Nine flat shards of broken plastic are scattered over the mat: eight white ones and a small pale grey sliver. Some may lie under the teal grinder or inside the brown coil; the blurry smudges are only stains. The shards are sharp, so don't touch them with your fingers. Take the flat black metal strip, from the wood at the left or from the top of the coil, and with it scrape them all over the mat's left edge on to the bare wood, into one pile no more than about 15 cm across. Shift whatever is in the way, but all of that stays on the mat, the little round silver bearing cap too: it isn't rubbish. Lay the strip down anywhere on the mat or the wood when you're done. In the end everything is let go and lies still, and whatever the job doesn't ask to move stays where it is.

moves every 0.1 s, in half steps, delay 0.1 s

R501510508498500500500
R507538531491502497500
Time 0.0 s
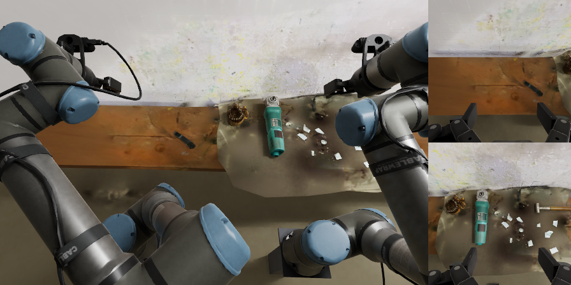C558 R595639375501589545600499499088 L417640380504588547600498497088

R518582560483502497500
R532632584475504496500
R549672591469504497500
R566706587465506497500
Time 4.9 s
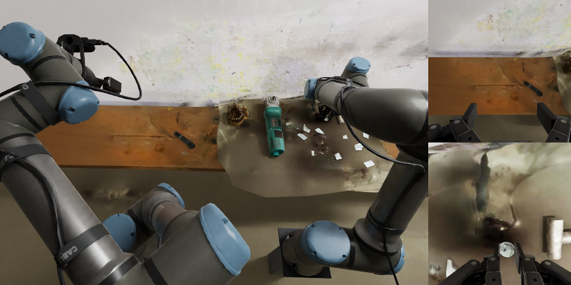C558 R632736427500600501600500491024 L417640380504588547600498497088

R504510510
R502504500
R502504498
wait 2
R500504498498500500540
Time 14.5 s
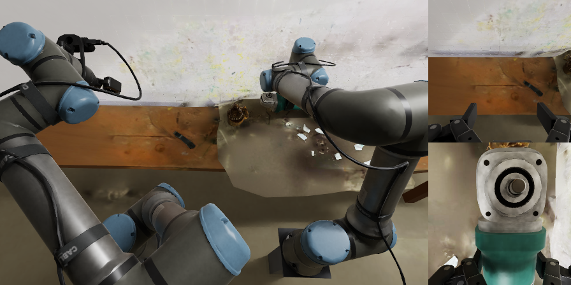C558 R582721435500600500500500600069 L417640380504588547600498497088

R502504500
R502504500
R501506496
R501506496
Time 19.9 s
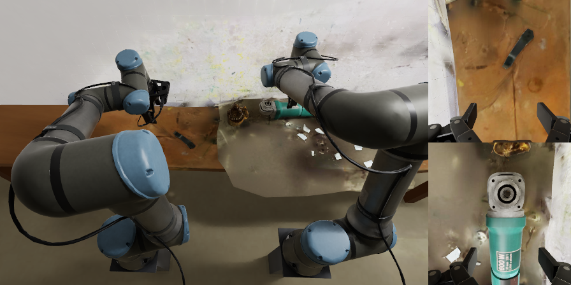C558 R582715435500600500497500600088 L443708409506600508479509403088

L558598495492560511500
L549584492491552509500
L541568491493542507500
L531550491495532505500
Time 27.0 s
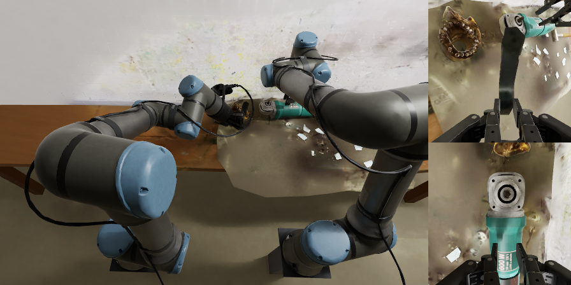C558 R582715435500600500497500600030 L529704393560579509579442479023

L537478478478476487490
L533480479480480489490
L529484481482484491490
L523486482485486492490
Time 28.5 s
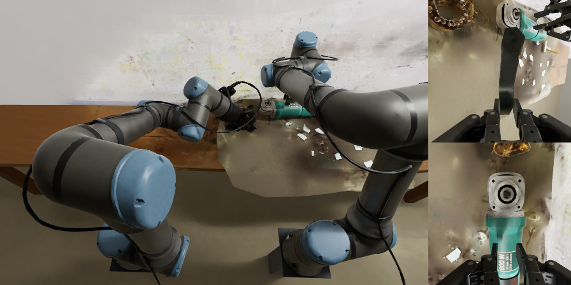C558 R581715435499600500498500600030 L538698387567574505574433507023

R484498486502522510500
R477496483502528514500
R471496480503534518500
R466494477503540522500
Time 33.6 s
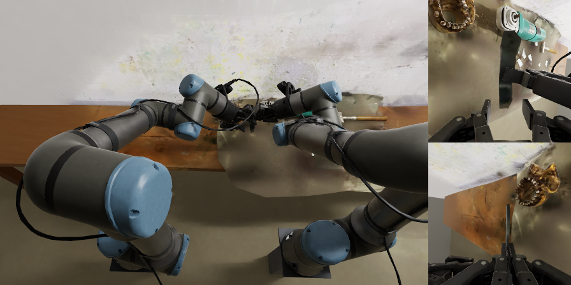C558 R536699399426565517566574506005 L534694386567574506574433506051

L486484498
L494492499
hold
hold
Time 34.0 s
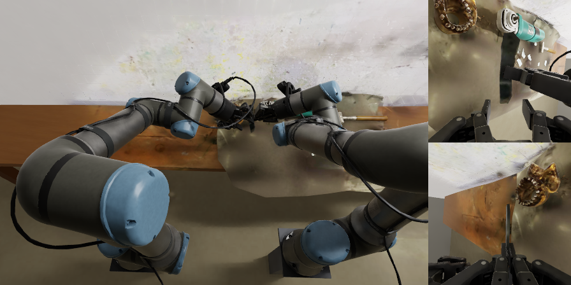C558 R536699399426565517566574506005 L532692386567574506574433506051

L487500510500498502500
L453502538501498508500
L402508574501496516500
L350510601500496522500
L308512606496496527500
L276508594494500527500
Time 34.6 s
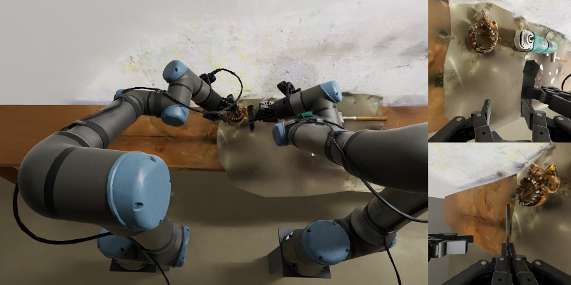C558 R536699399426565517566574506005 L513693399559581507580441508051

L258502573490502526500
L256494545487504522500
L274486518484506517500
L305482499484506513500
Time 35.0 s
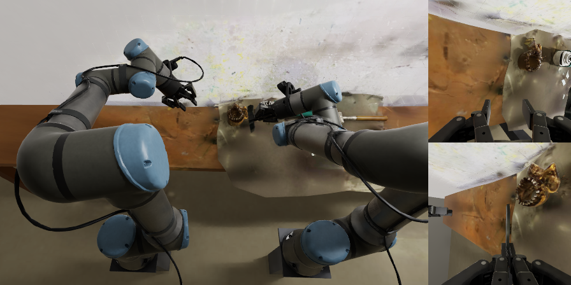C558 R536699399426565517566574506005 L471693411546589501588454510051

L348484488487506506500
L405488487490504504500
L456496493
L489500498
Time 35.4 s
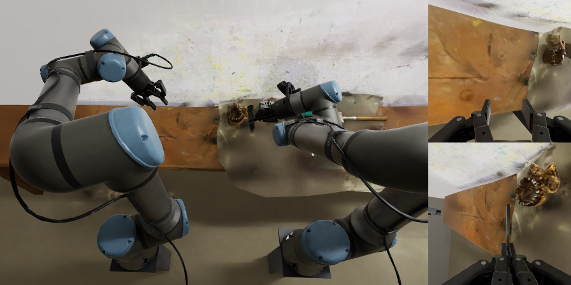C558 R536699399426565517566574506005 L446690410542590493591459511051

hold
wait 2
R511506508501502496495
R547520527504506485495
R599542551507512470495
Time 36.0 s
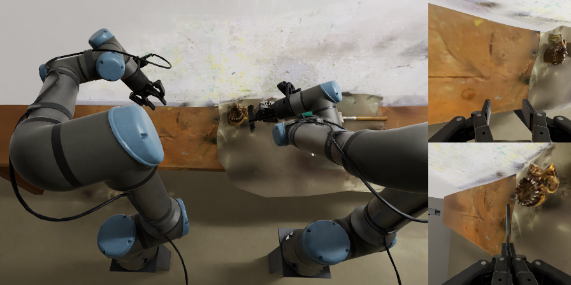C558 R538700400428567518569572506005 L446690409542591492591459511051

R655560568509514458495
R701570569510516446495
R738570557504514439495
R761564535499510433495
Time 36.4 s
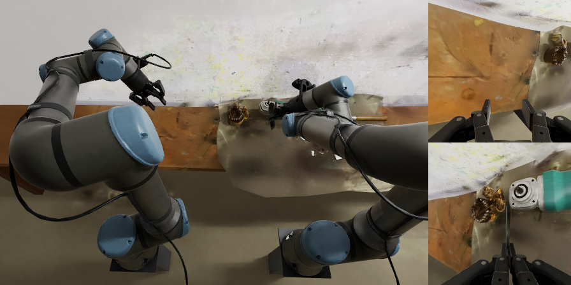C558 R566710410449582527585552503005 L445690409542591492591459511051

R765554510492506435495
R751540486488502439495
R720524469484502448496
R675512464485500460496
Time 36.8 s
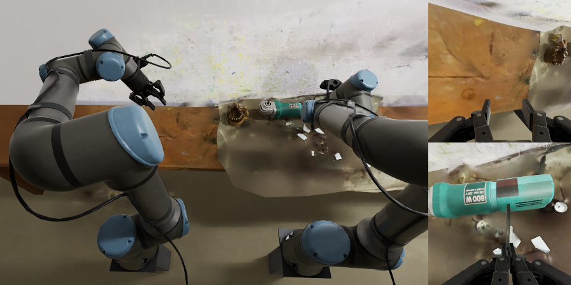C558 R611719411486596523599515498005 L445690409542591492591459511051

R611504474488500476496
R551502488494498489496
R512500498
hold
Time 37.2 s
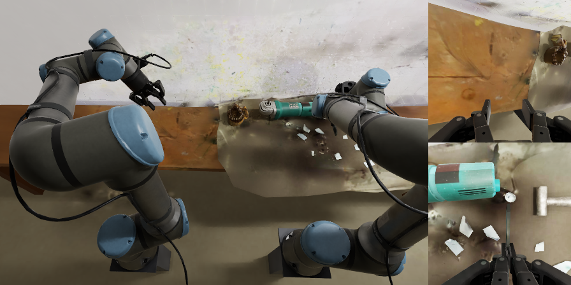C558 R630721407500599517600500498005 L445690409542591492591459511051

hold
hold
R500532502
R502590500
R501616496
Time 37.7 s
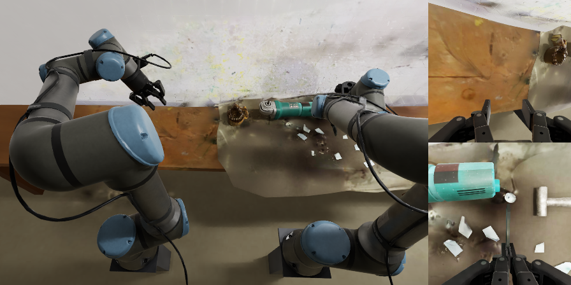C558 R630724407501599517600500498005 L445690409542591492591459511051

R501578494
R499524496
hold
hold
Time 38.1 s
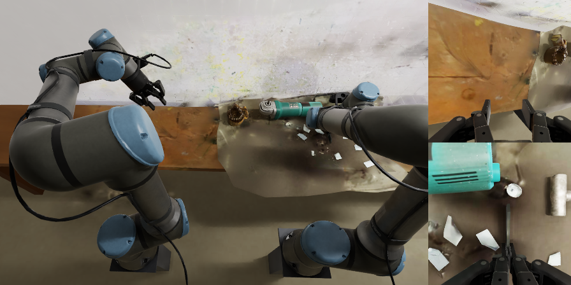C558 R630736407501599517600500498005 L445690409542591492591459511051

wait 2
R502500500502502500514
hold
R500504502
R501508504500500500491
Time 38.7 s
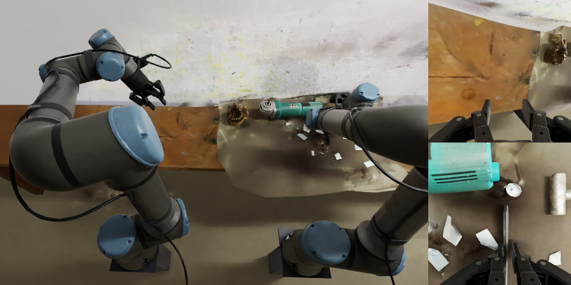C558 R630736407501598518600500497018 L445690409542591492591459511051

R488508504500498502487
R476506504499498504488
R466500501499496504500
R464500500
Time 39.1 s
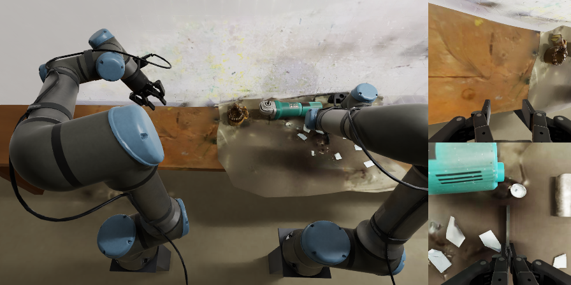C558 R628737407499598517600501498006 L445690409542591492591459511051

R464500502501496504500
R464502502
R466500501501496504495
R469500499500498502514
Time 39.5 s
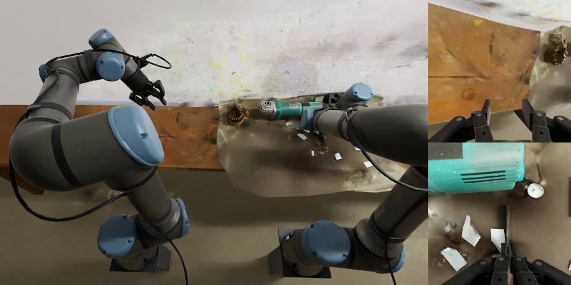C558 R622737407497599517600503500006 L445690409542591492591459511051

R469500499501496504500
R467500499
R465500499501496504491
R465500499501496504486
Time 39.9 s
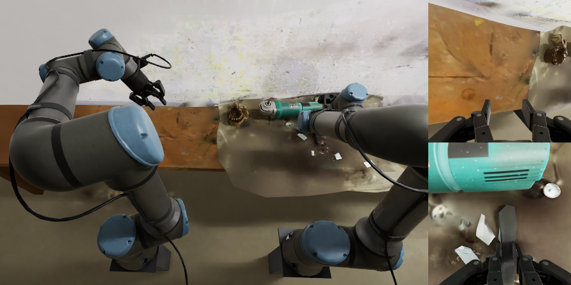C558 R616737407495598517600505502019 L445690409542591492591459511051

R465500499501496504487
R464500500501496504500
R465500499501496504500
R469500499
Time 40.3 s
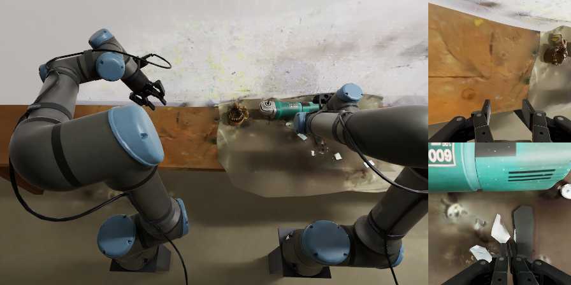C558 R610737407492598517600507505006 L445690409542591492591459511051

R469500499500496502500
R467500499500496502495
R465500499500494502514
R465500497
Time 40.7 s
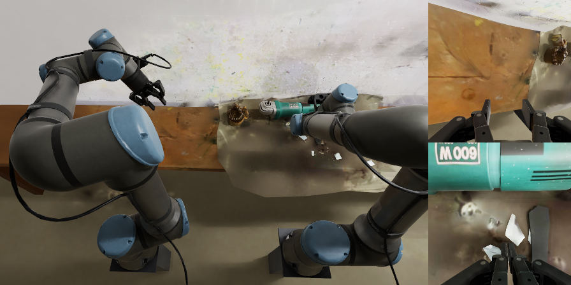C558 R604737407490598516599509508001 L445690409542591492591459511051

R465500497500494500500
R465500497500494500492
R467500497500494500486
R469502497500496500487
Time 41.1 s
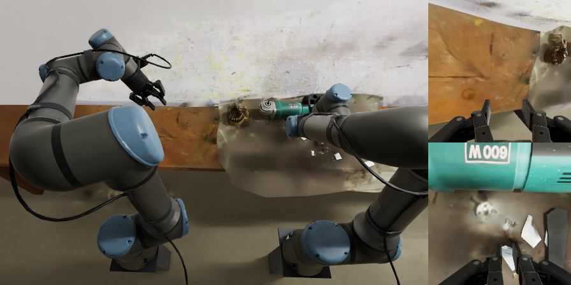C558 R598737406489598516599509511007 L445690409542591492591459511051

R469500497
R469500497500496500500
R467500495500494500500
R467500495500494500500
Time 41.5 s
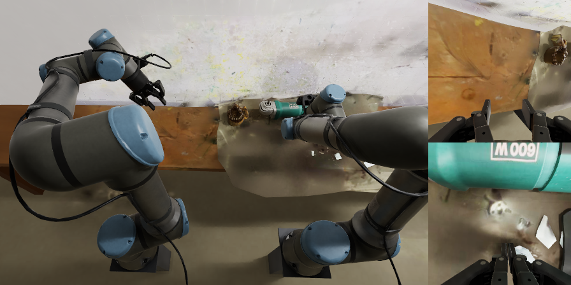C558 R592737405489598516599509514006 L445690409542591492591459511051

R465500494500494500494
R467500495502496500514
R465500495502494500500
R469500497
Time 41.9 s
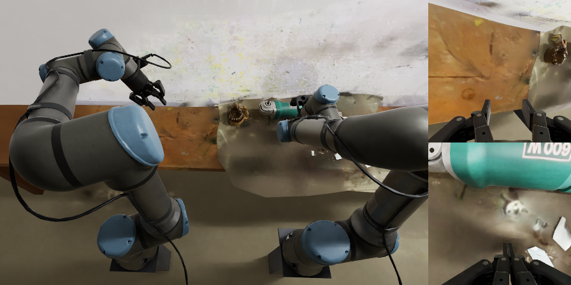C558 R586737404489598516598509517013 L445690409542591492591459511051

R469500495500496500492
R469502495500500500486
R467500493500500500486
R467500493
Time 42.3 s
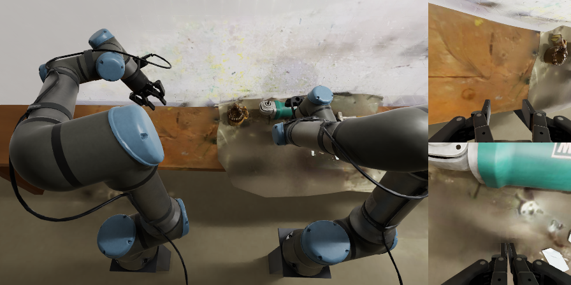C558 R581737403488598515598509518006 L445690409542591492591459511051

R467500493
R467500493
R467500495500498500495
R469500495500498500514
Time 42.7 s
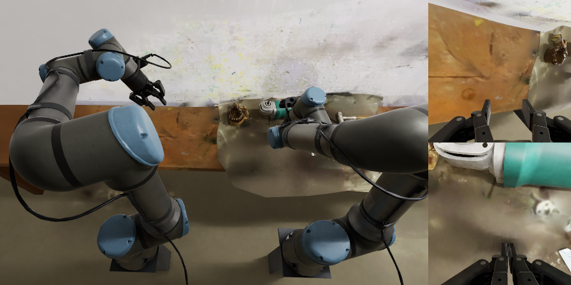C558 R575737402489598515598509518006 L445690409542591492591459511051

R469500495
R468500493500502500500
R467500495500504500492
R467500495500504500486
